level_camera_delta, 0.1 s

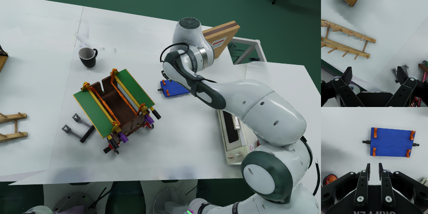R 192 675 496, 9 99 6, 92 -11 37, 22. L -517 514 307, 0 100 0, 76 0 65, 85. Camera 868, 17 89 43, 98 -19 0

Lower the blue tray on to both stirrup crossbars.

R510544507498503505501 L500500500500500500501
